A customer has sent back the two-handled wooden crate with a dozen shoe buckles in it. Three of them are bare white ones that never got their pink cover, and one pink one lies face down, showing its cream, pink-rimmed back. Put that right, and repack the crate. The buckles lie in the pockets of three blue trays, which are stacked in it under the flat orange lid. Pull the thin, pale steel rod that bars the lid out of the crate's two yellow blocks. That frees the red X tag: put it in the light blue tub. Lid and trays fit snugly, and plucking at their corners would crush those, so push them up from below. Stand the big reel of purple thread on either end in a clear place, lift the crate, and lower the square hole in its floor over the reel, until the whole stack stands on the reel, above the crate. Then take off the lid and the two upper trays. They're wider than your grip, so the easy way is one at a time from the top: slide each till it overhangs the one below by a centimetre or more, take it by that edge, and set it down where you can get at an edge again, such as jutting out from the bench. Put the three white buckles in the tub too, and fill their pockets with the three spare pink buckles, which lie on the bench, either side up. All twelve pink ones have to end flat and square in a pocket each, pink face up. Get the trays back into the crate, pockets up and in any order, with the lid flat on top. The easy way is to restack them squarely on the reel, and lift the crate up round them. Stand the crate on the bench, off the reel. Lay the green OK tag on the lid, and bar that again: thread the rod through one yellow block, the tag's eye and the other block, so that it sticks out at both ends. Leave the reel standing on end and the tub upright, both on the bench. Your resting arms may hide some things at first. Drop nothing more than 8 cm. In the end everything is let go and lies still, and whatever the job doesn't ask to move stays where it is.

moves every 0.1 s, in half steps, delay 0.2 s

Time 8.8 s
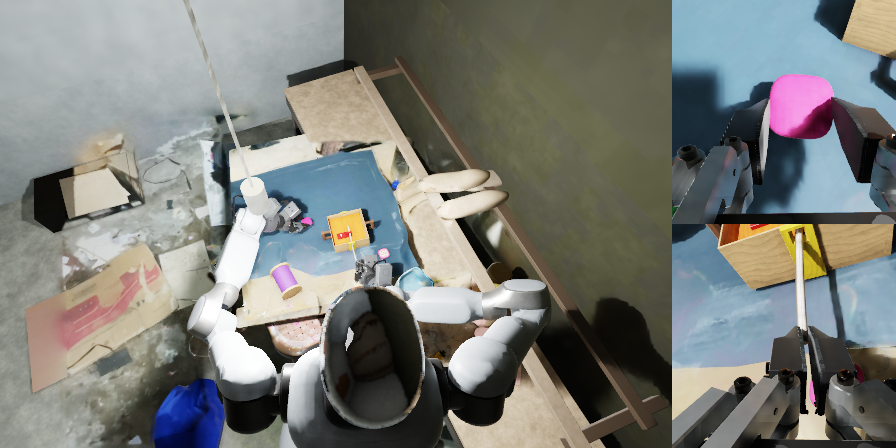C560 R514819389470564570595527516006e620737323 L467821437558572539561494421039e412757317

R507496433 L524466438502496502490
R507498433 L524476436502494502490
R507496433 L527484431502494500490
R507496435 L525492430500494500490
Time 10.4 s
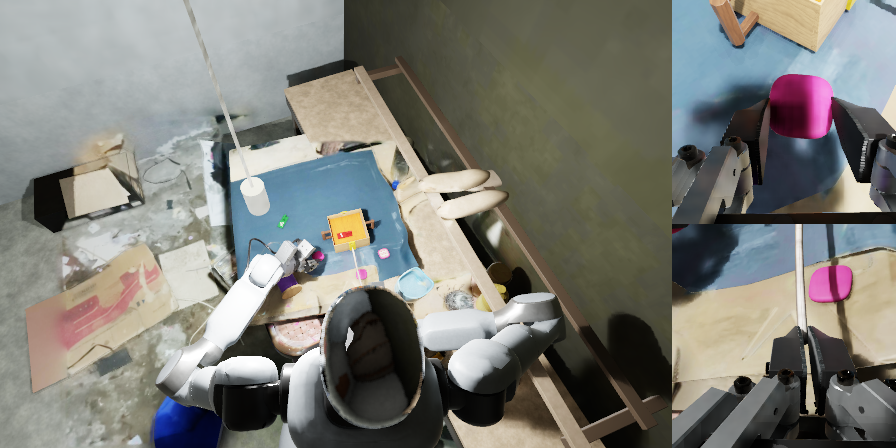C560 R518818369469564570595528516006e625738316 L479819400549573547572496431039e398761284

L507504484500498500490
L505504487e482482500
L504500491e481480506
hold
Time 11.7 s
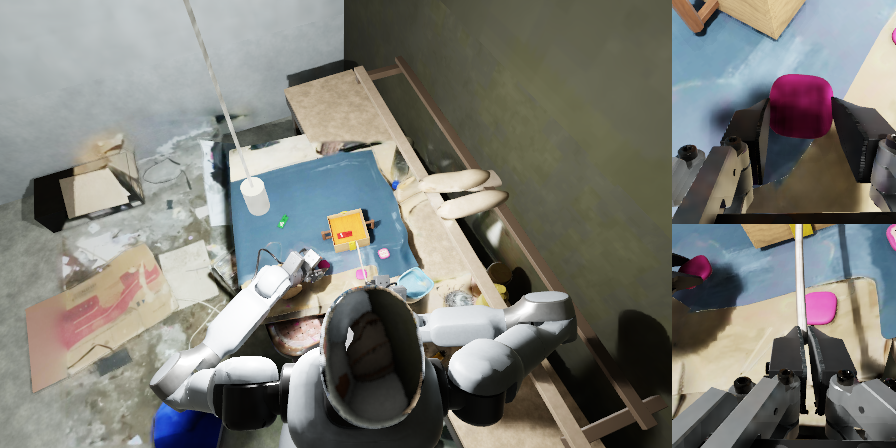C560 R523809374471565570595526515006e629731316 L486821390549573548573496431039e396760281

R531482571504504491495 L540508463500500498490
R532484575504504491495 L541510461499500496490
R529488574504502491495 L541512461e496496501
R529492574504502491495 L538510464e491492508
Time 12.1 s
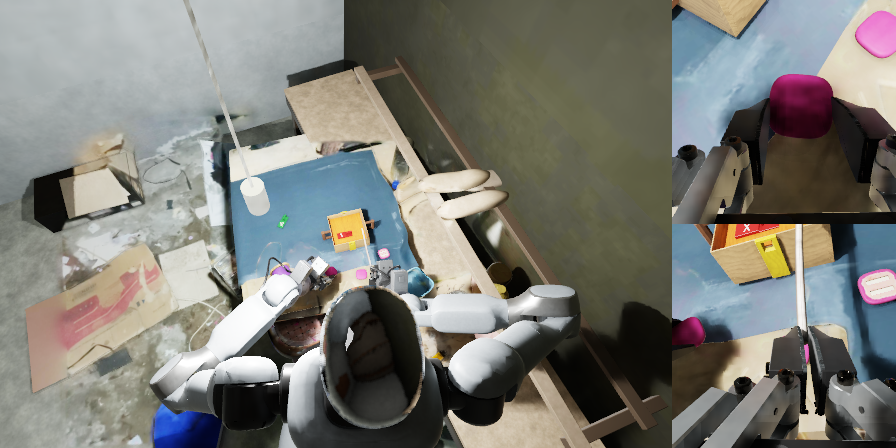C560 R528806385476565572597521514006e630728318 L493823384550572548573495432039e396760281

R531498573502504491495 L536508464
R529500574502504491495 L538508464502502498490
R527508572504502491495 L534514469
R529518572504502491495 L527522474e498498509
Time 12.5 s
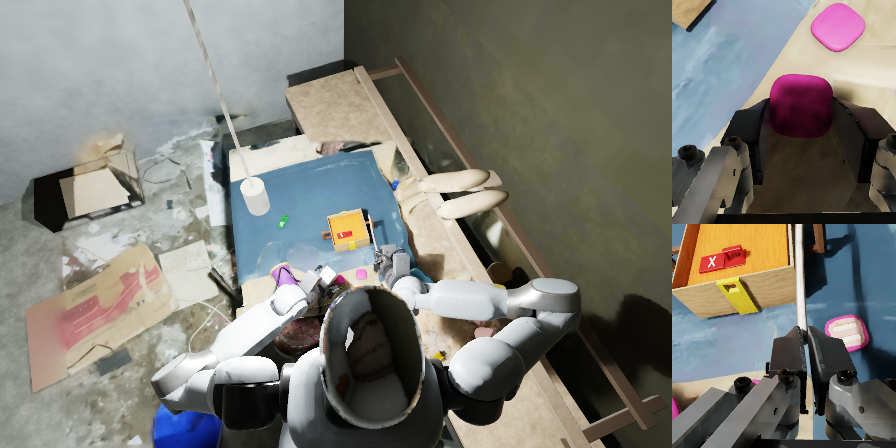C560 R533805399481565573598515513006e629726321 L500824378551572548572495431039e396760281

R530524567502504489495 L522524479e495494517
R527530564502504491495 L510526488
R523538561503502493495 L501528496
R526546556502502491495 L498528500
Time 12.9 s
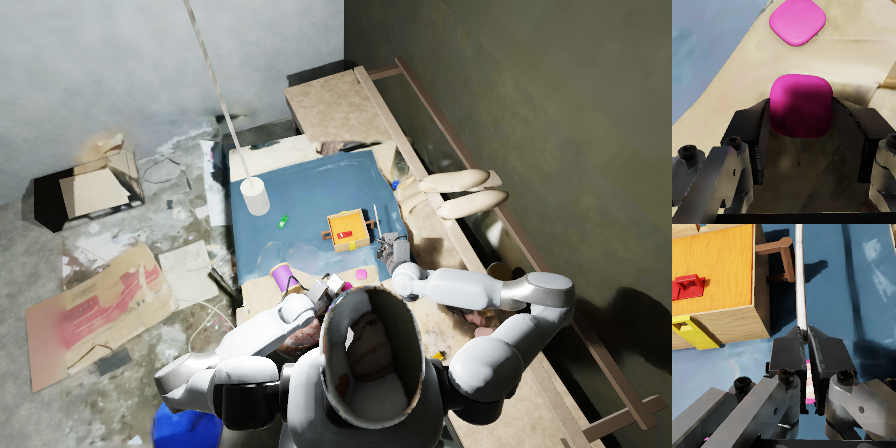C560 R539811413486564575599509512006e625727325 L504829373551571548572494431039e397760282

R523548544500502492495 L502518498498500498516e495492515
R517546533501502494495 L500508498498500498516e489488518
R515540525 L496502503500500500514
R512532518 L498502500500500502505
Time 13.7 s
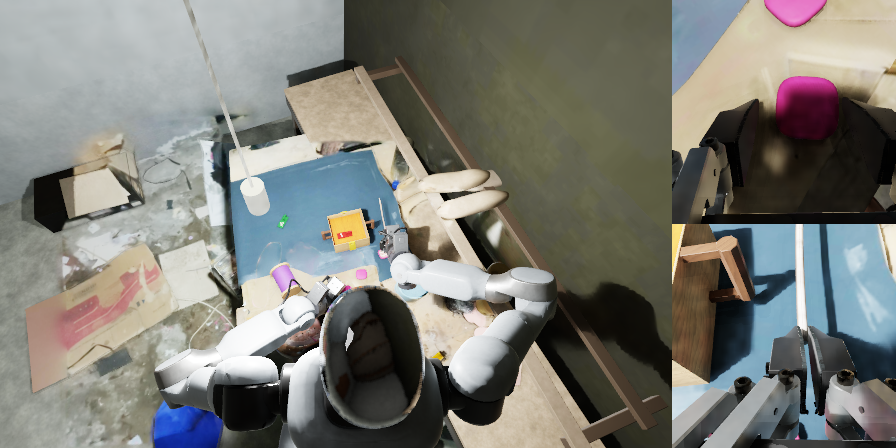C560 R543822424490564576599503510006e620731328 L505832373552571547572493431053e396759285

R502520502
R500518502
R500518500 Le493488514
R500514500 Le491486518
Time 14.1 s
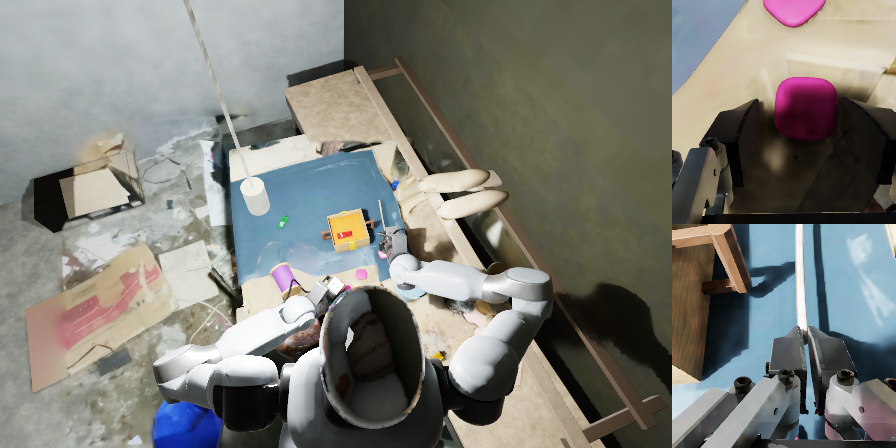C560 R544826425491564576599503510006e618732329 L505832373552571547572493431053e394757287

R500508498500500500515
R500502500500500500515
R500502498500500498513
hold
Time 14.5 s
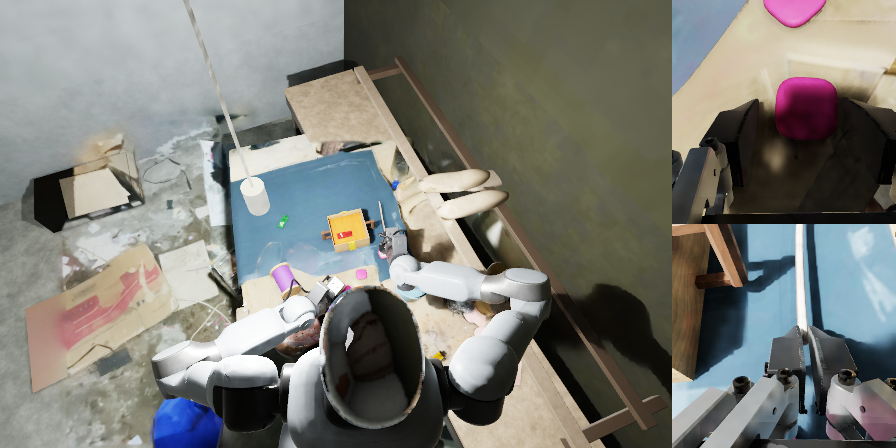C560 R544827425491564576599503510016e618733329 L505832373552571547572494431053e394756289

hold
R498502498
R498502498
hold
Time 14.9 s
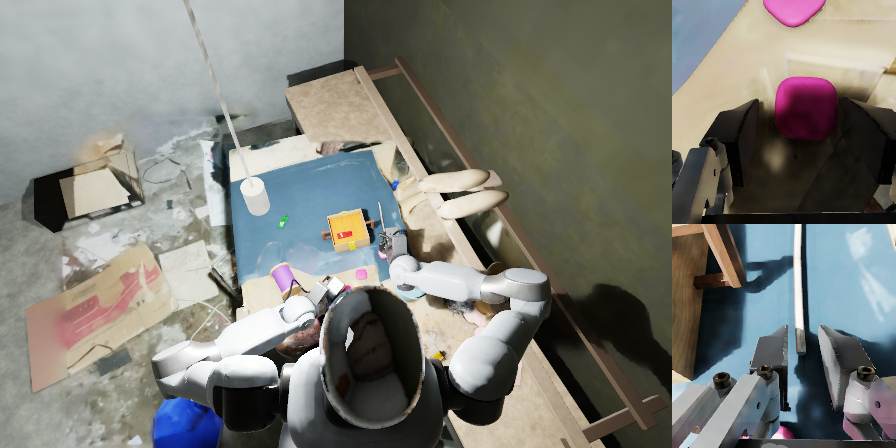C560 R544827425491564576600502510020e618733329 L505832373552571547572494431053e394756289

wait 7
R498460492 L492456502498496498500
R498418482 L484412503493494497500
R472396483496498501540 L468394513487486495540
R450400486491496498540 L454406515480478492540
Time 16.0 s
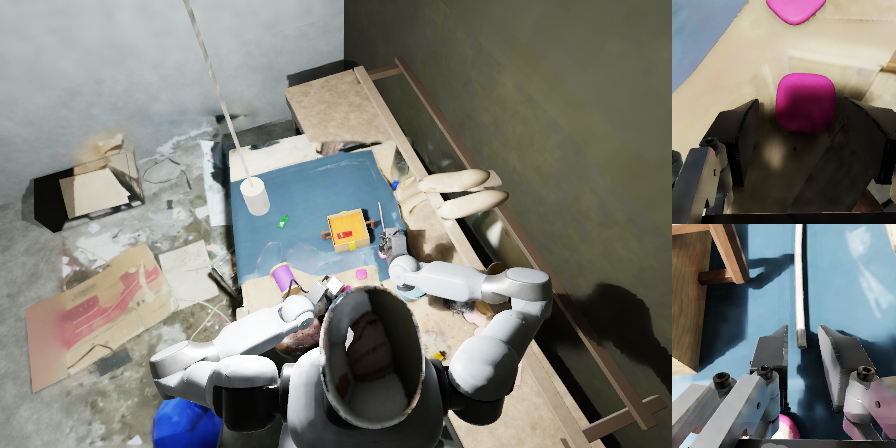C560 R544821422492565576600501509020e619730330 L502825372551573546574491433053e391753288

R422416489487494497540 L444424515478476492535e465452509
R409430492485496495521 L444434513478476492516e465446517
R407458494487496495509 L446450515481478496506
R416478497487496495500 L456464513483482495500
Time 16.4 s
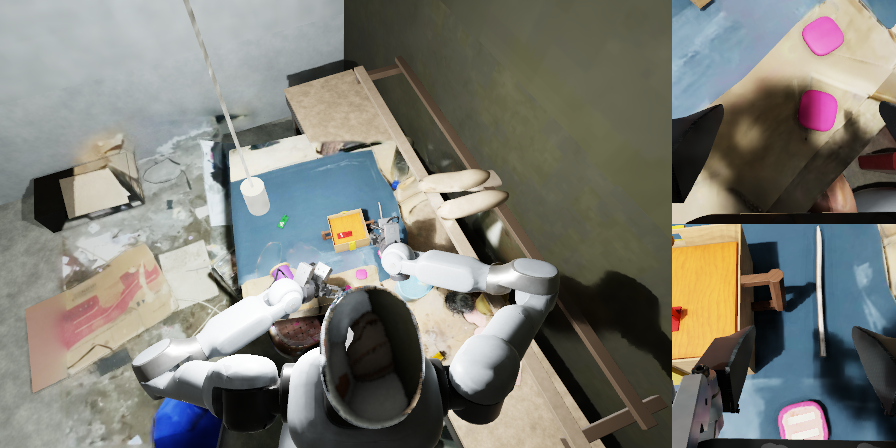C560 R533806419494573568599498511068e616725335 L491810375547578541583476450097e386746289

R434496495487498495500 L461472510485484495500e480462512
R433494499489498494500 L458478513485484497500e477454515
R430496496486498493500 L456484513483482497500
R432496495487498495500 L457490511483482497500
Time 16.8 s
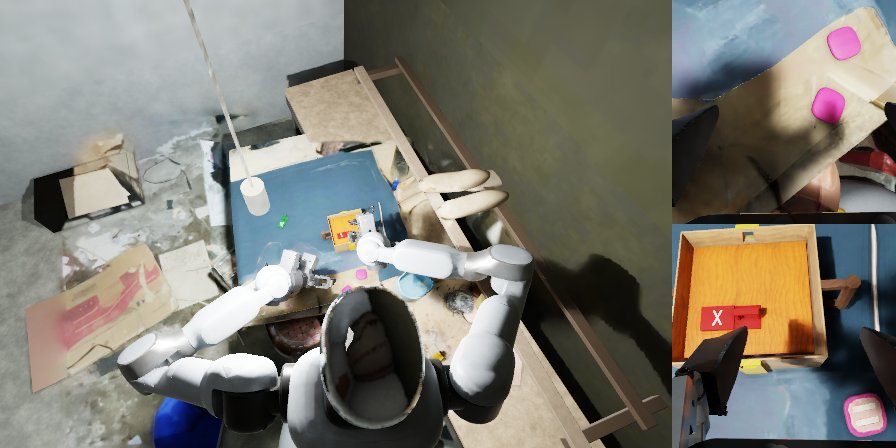C560 R517803417495579561599495514070e603726344 L483804376546581537587467464098e382739290

R462494504493500497500 L448492515481480496500
R493498507e488484513 L440494516476476495500e479450508
R505500505e500482508 L433498520476474495500e478444511
L430504518476474495500
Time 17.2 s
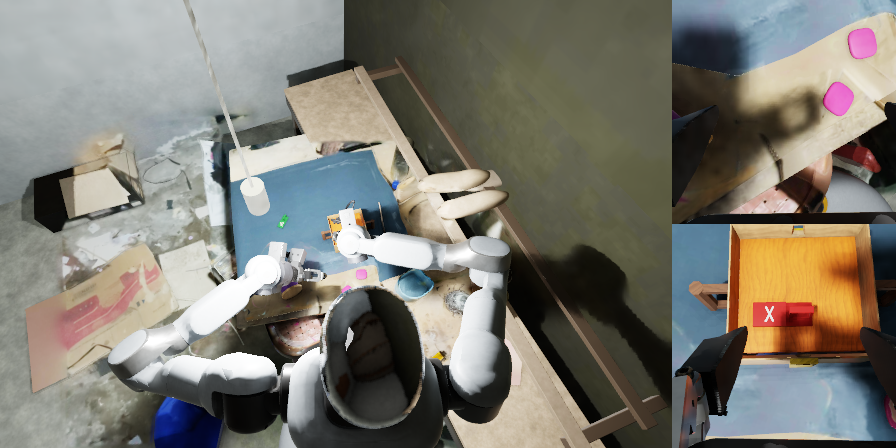C560 R508803416497583556599493515070e594726349 L474803377544584530590459483098e379733291

L433512513474474493500
L432514516474474495500
L431514520474472495500e494474511
L433518520474472495500e495474513
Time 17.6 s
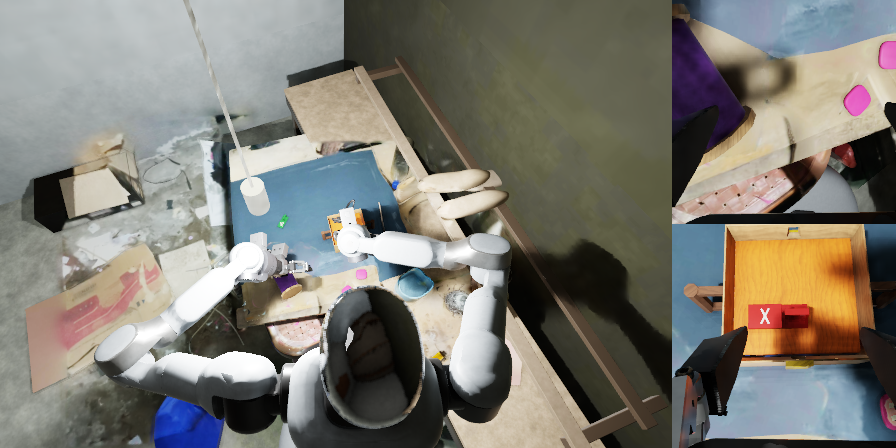C560 R508803417497583556599493515070e594723350 L460805379544587521588453511098e376725292

Re501484506 L434524517477476497500
Re499482506 L446526513479480496500
L455522509483482495500
L475512507491490498500
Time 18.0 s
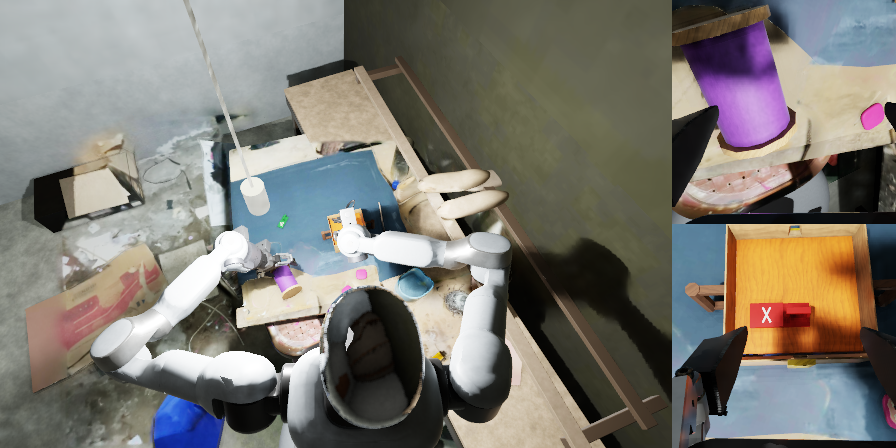C560 R508803417497583556599493515070e594722350 L449809382545588514582453532098e375723294

L480512504494494499500
L482510504491494498500
L478512504491492498500
L479508506494492499500
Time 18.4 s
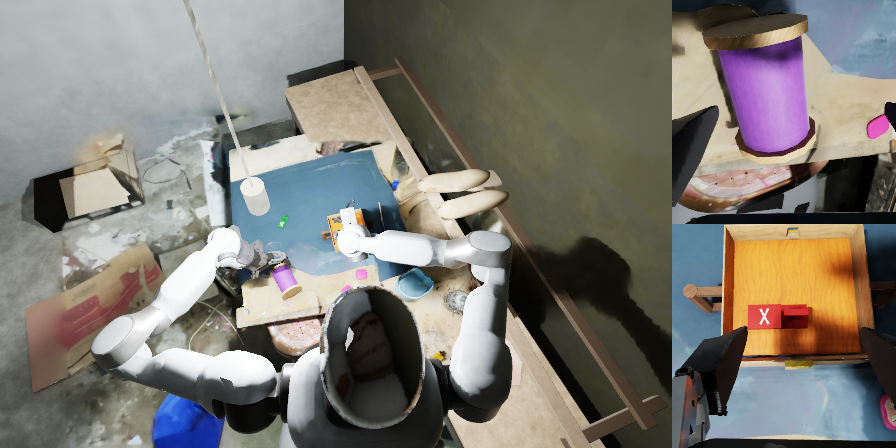C560 R509803417497583556599493515070e594721351 L446811382546588511580454539098e376722295

Re499486506 L484508503494494499500
Re499484506 L484508503494494499500
L487508505496494499500
L488508502496496499500
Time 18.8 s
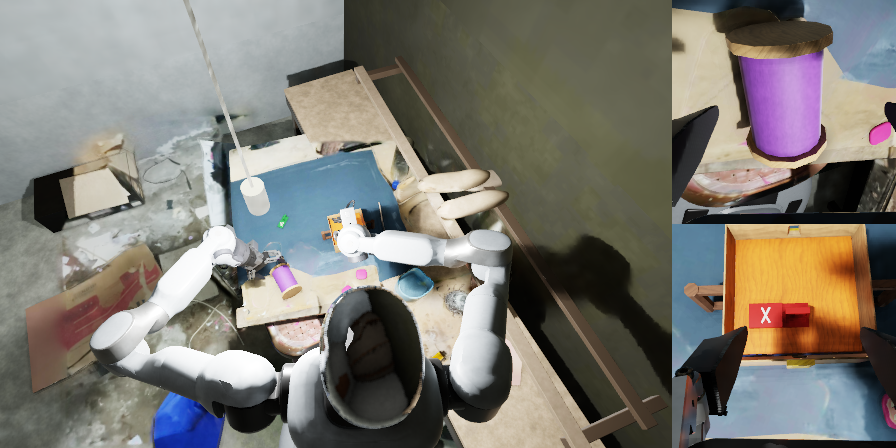C560 R508803417497583556599493515070e594720351 L442812383546588510577455545098e375720297

L496504501e500486510
hold
hold
hold
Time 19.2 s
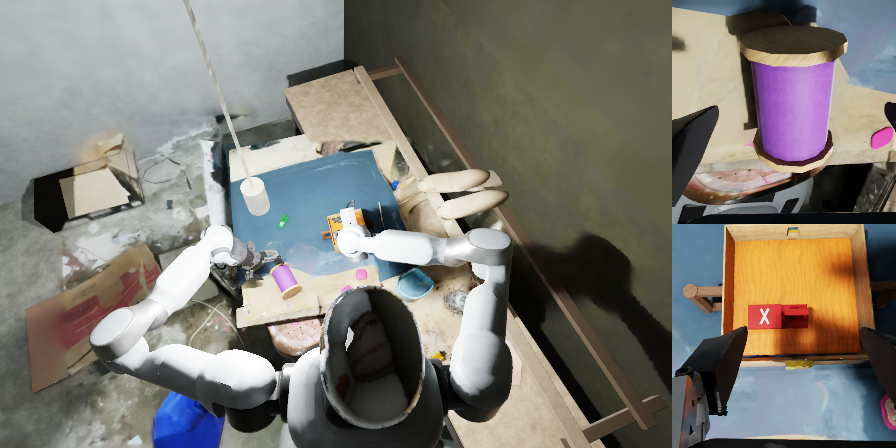C560 R508803417497583556599493515070e594720351 L441813383546588508577456547098e375718298

hold
R500522510498498500466 L515520493
R500546520498498500466 L532538485496500501500
R506560527498498500475 L542548475494502501500
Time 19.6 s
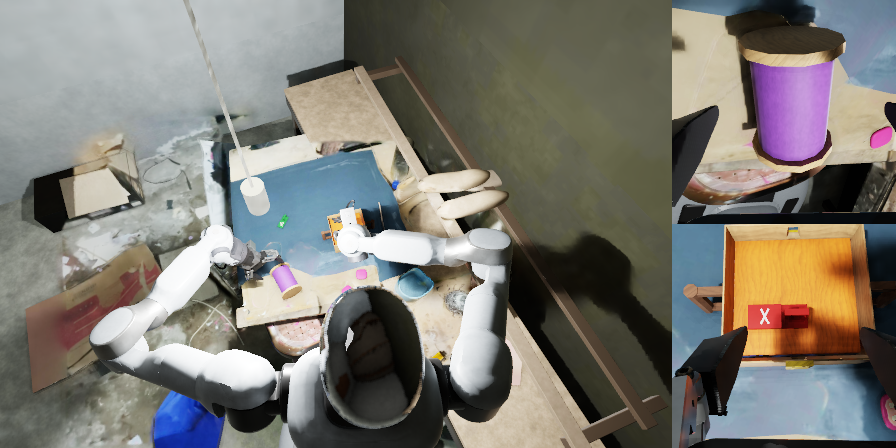C560 R508805418496583556599494516053e593721351 L442815383546589509576456548098e376719299

R507564523496498499493 L541546480
R508554521 L524540487
R505546515 L515536493
R504534507 L508532498
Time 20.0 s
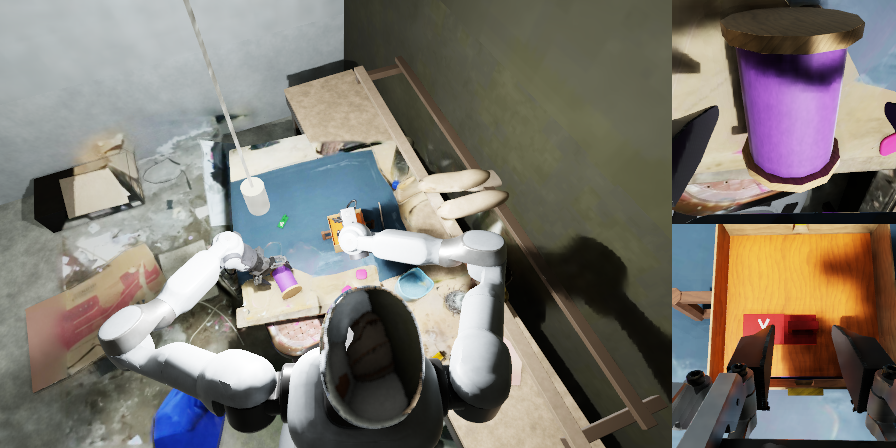C560 R508814423495584554598494517037e591723351 L448823380546589507577457548098e378722301

R505522503 L506534501
R502510502 L506522499
R502504498 L502510498
R500502498500498500464 L500502500500500500460
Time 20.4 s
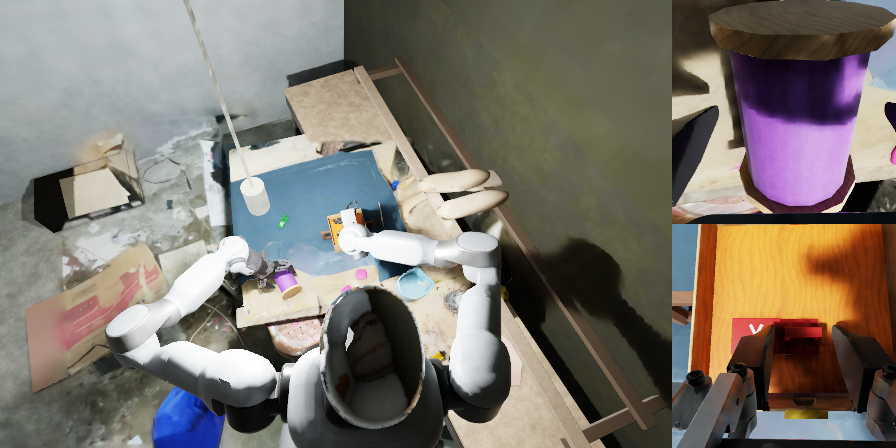C560 R508818424496584554598494517037e589725351 L450828380546589507577457548098e379725302

R500504498500498500464 L500502500500500500460
R502504498500500500474 L500502498500500500460
R504502497498500500481 L500502498500500500460
R502502498498500500481 L502502500500500500460
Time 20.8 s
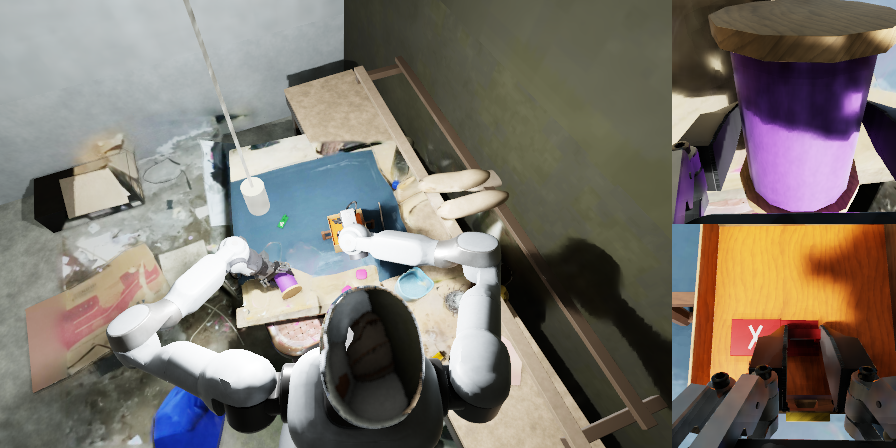C560 R508818424495584554598494518021e589725351 L449828380546589507577457548066e379725302

R504502497500500500481 L502502500500500500460
R504502497 L500502498500500500460
R504502497
R504504499
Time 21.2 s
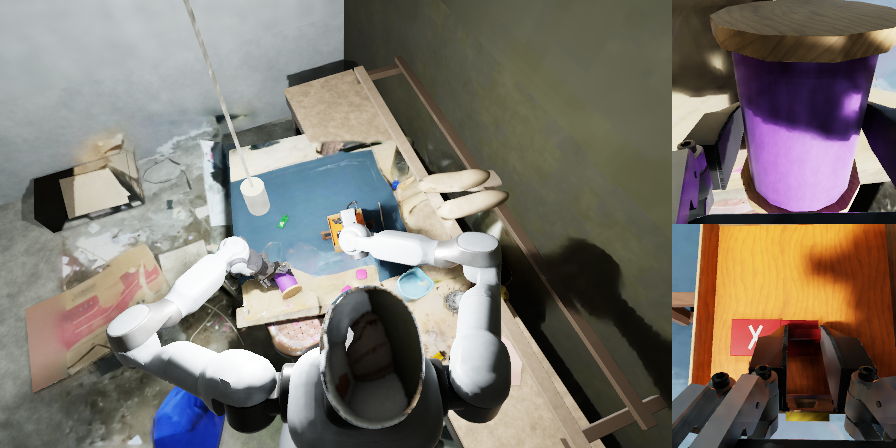C560 R508818424495584554598495518021e589725351 L449828380546589507577457548066e379725302

R504504499
hold
R505468495 L507472503506504501490
R507432493 L513444505515506501490
R500440500 L516450507512506500490
R495472505 L517468513507504496490
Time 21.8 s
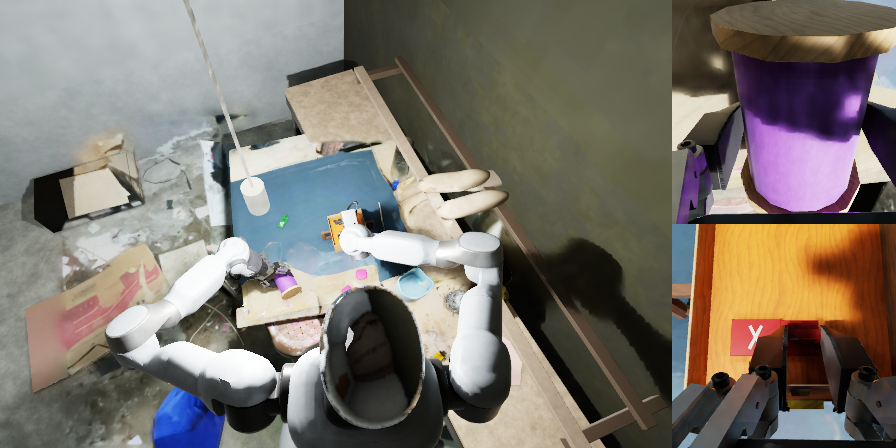C560 R510814422496584553598494517021e591723351 L449826379544589509578457546066e378724301

L508486509
L506490507
L506490507
L506490507
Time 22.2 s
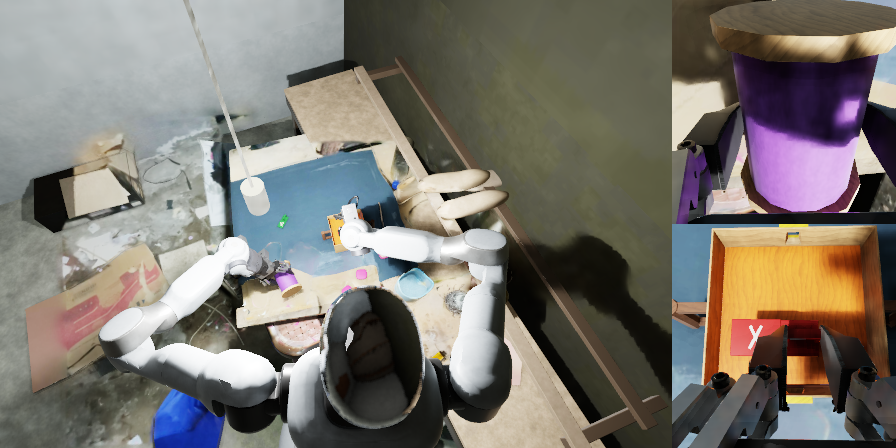C560 R509810423495584554598494518021e592721351 L450823380545589511578455543066e377722300

L506490507
L506490507
L504492507
L503492505
L503496504
L502496502
L502496502
L502496502
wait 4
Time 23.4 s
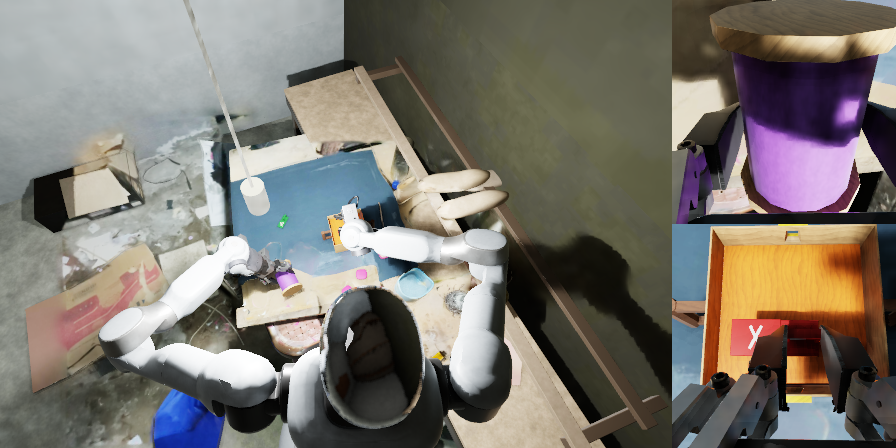C560 R509810423495584554598494518021e593721351 L451822380545588511578455543066e377722299

hold
R520488480498500500490 L507498505511504502490
R539478461496498501490 L516494509521508502490
R545472458 L522494506523510502490
R543474459498498502490 L523496502522510500490
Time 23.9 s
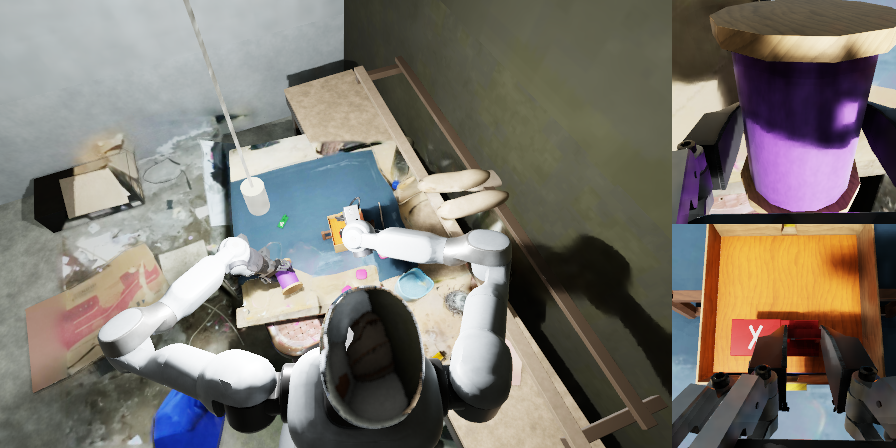C560 R515809418495585552598495518021e599720349 L452821382545588518580452535066e376722298

R545482452496496503490 L521498504522508500490
R551486451 L521498504523508502490
R529490470 L514500499513506502490
R528494468498498500490 L516500497513506502490
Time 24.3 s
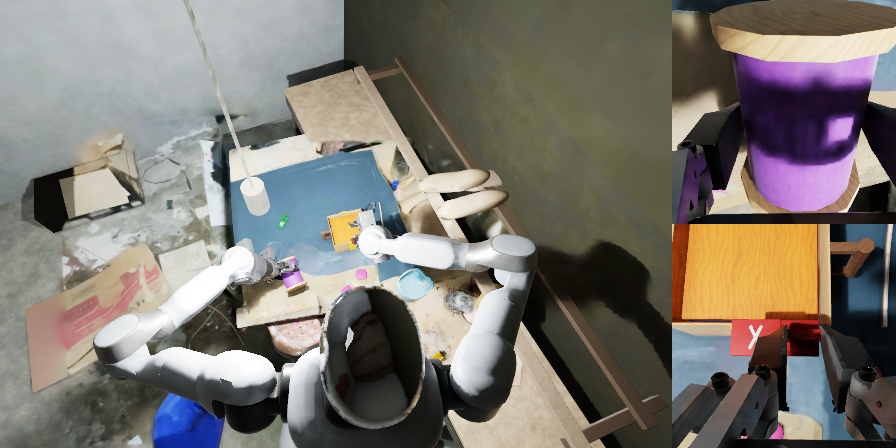C560 R524806409493586551598496520021e610717343 L456819384545584529582448523066e375721295

R541494461496498503490 L515502503519508502490e495490495
R556494452 L521502502523510502490e495492495
R532494469 L514502497512508500490
R528496466498496500490 L512500500512506500490
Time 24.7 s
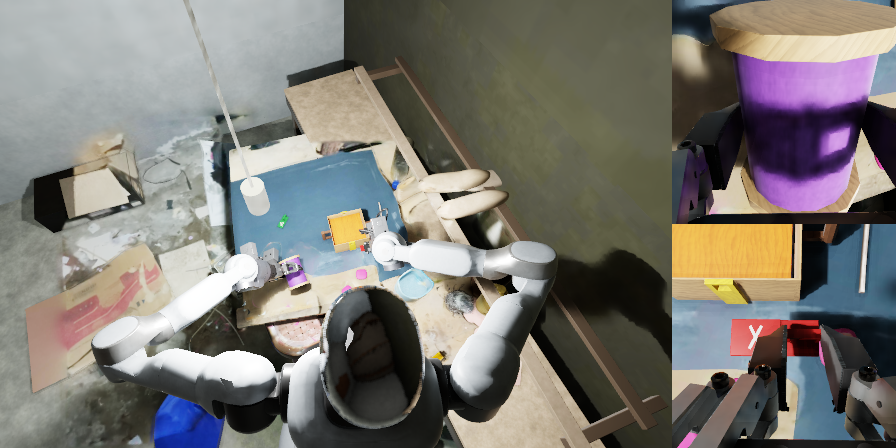C560 R532805403492587549598497521021e618715338 L459819386546581537584447512066e375721294

R541498459 L513502503519508502490
R557500450496498501490 L519502502523508502490
R530498467e529478474 L516504497512506500490
R530498467e529478472 L514504497513506502490
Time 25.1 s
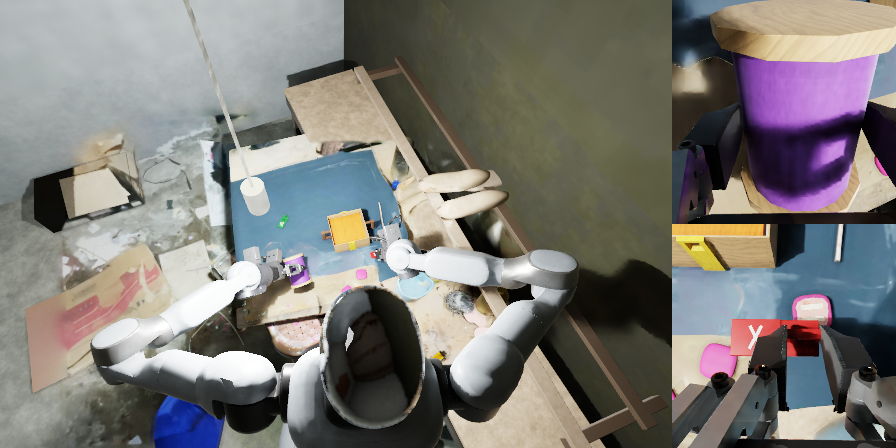C560 R540805395491587548597498522021e626712331 L462818388547576545584446501066e375721293

R541496461498498500490 L513502505521508502490
R555500450496498501490 L521502502523510502490
R532498469 L515504495512506500490
R532496469498498500490 L514502499512506500490
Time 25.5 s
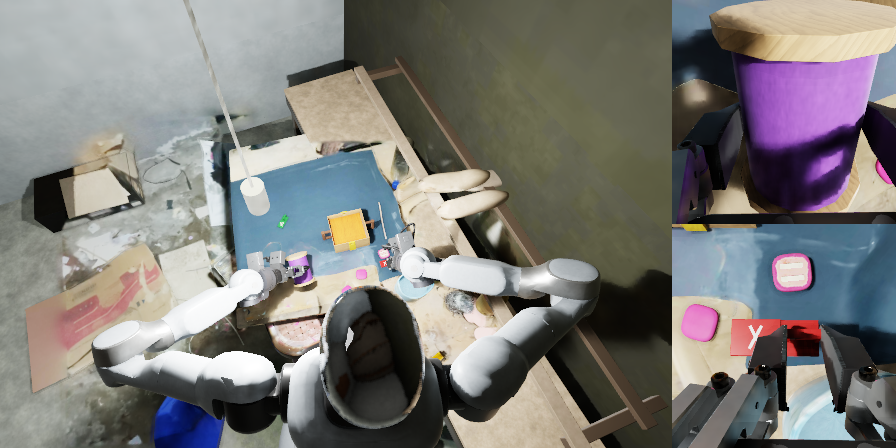C560 R548805387490589545597499524021e633709322 L464818389549570551585448490066e375722292

R541496459496498503490 L519500504521508502490
R558498452 L521502504523510502490
R532498469 L516504497512506500490
R530500467498498500490 L513502502515506501490
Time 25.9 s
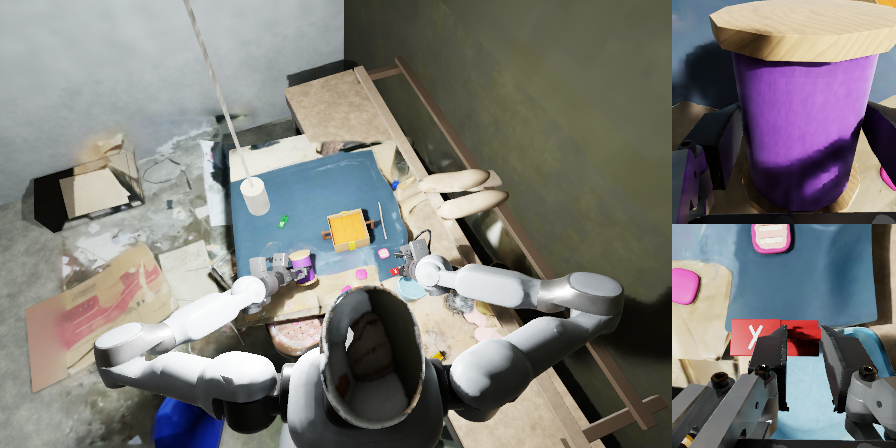C560 R558805379489589544597501524021e641705311 L468817390552563558584451479066e375723292

R540500457496496501490 L516500507521508502490
R559502447 L521502504523510502490
R532500467 L512506500513506502490
R509500486 L515504503518508500490
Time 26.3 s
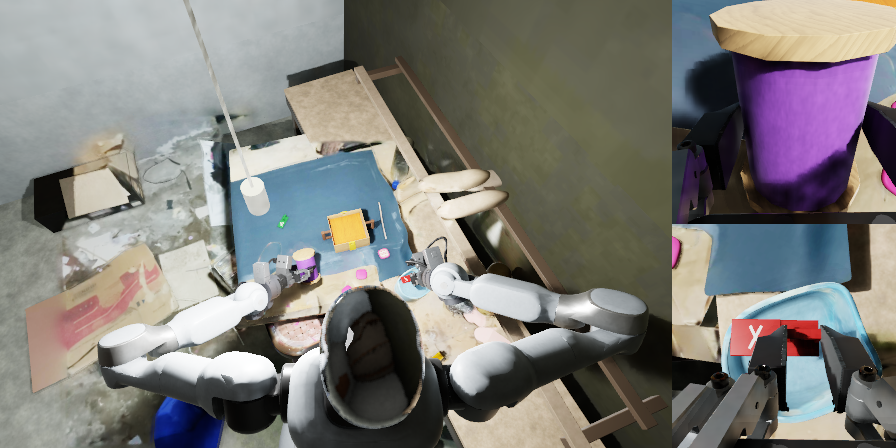C560 R565805372488590542597501526021e645702302 L471816391554556562583455469066e376725292

Re499488506 L524498509531512502490
Re499488506 L530502508535514503490
R499498504 L528504507533514503490e516538499
R496498503 L526502509535514501490e518542500
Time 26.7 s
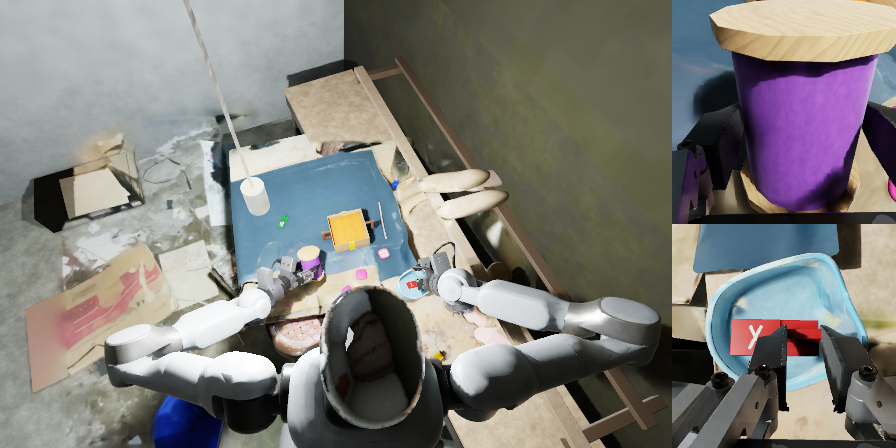C560 R567805370488590542597501526021e646700298 L475815393558545568581463455066e378729293

R496498503 L525500511535512501490
R499498504 L523500514535512503490
R499498504 L525504511535514503490
R497498505 L524514507531512502490
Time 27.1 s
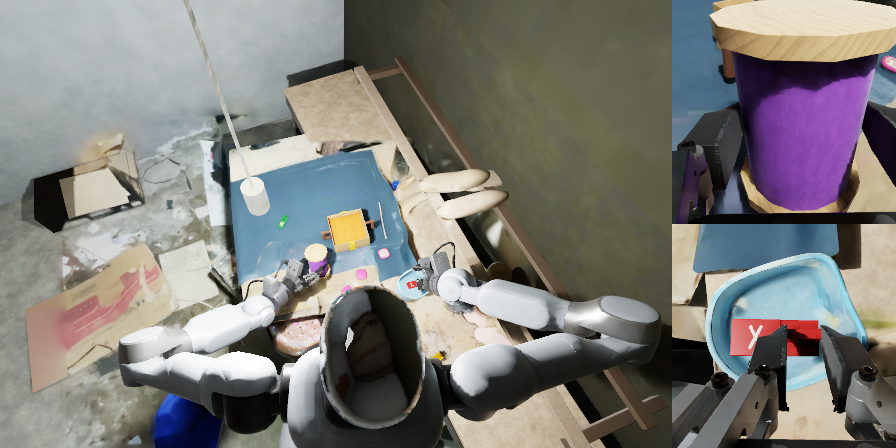C560 R567805370488590541597501526021e646699298 L481813396565528571576478439066e382737294

R499498504 L518520507525510503490
R499498504 L513522503521508502490e527544492
R499498504 L504514501513504502490e517534484
R499498504 L498514500
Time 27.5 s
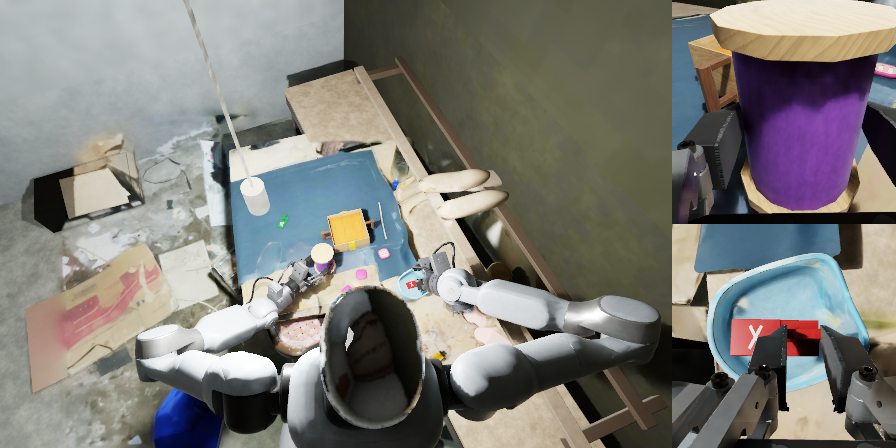C560 R566805370488590541597502526021e646699298 L486815397570515569571492430066e386743296

R499498504 L498510502
R499498504e499488506 L502510502504502499490
R499498504e499488506 L506512499e513524485
L504514497e514526479
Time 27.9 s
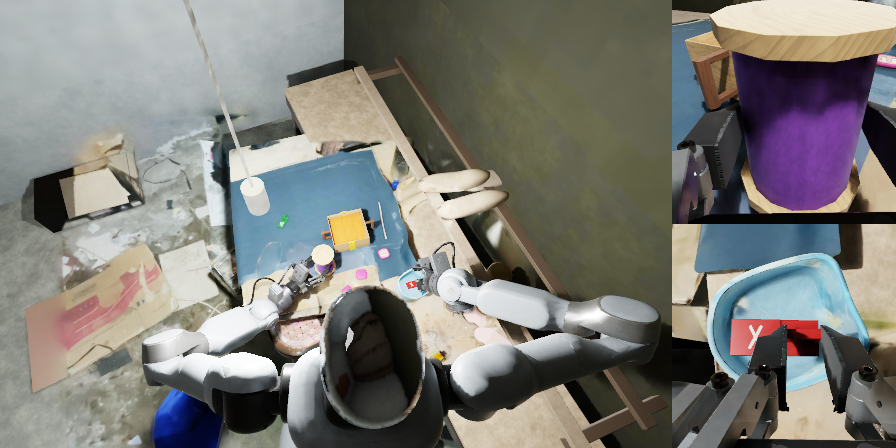C560 R566805370488590542597502526021e646699299 L486818398570514570571494430066e389748294

L500510498
hold
hold
hold
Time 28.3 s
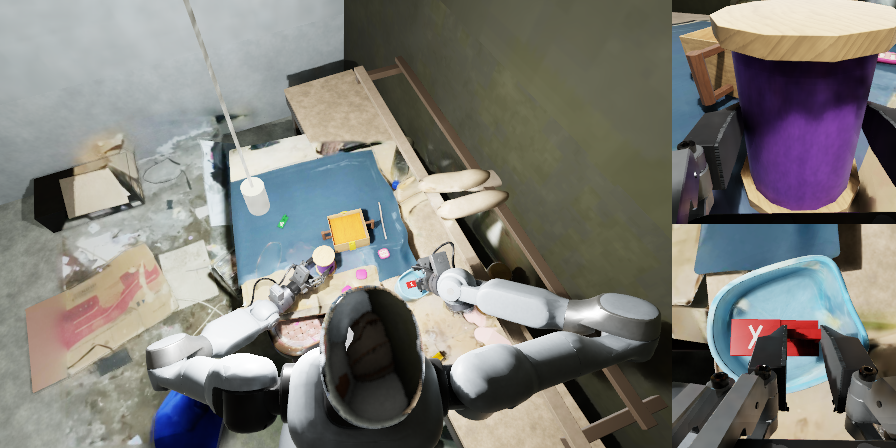C560 R566805370488590542597501526021e646698300 L486819398571513569571494429066e390750293

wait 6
R498530502498498500490 L502500498502500500533
R495558507 L502500498502500500533
R502552502 L500502500500500500529
R502554502 L496508499498500502512
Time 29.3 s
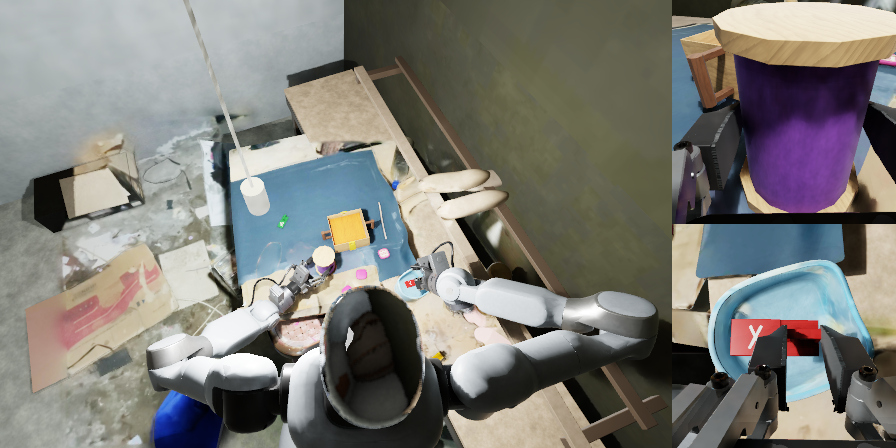C560 R565810372486590542596502527022e645700302 L487818398571511570570495429086e390751292

R499564506 L498508498e504512481
R500554500 L498508498e505514476
R504524497500500498514 L495510497
R502504500500500500510 L497510495
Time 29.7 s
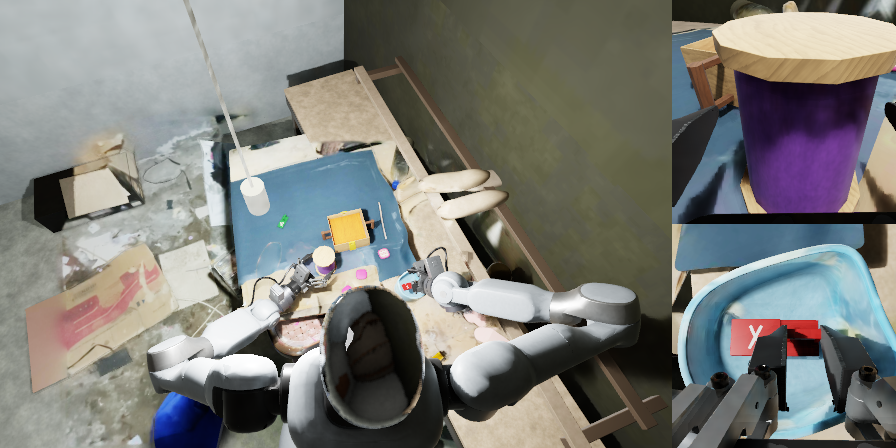C560 R565820373487590541596502526022e643703307 L487818398571511570570495429098e391752291

R502502498500500500508 L497510496
R502502498 L497510496
R502502498 L497510496
R501502496 L497510496
